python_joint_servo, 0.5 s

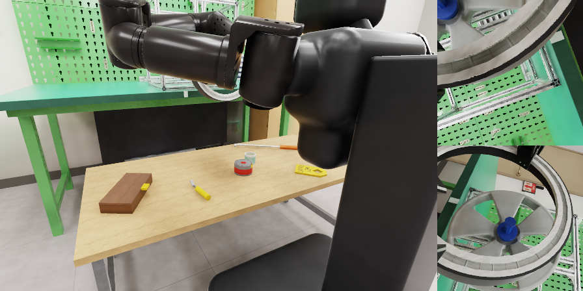R joints -63 -79 75 -137 -62 -6 -26, 479 -123 88, 81 57 14, 52 -81 25, 50. L joints -105 52 -86 -121 -78 -29 -69, 573 140 178, 100 0 -7, 3 93 36, 32. Camera -348 493 120, 85 -42 -33, -44 -90 0
right.servo_j([-1.102, -1.379, 1.316, -2.394, -1.078, -0.100, -0.452])
right.gripper.move(0.050)
left.servo_j([-1.837, 0.908, -1.506, -2.115, -1.353, -0.513, -1.203])
left.gripper.move(0.032)

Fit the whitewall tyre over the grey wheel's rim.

left.servo_j([-1.876, 0.816, -1.504, -1.887, -1.472, -0.525, -1.034])
left.gripper.move(0.016)
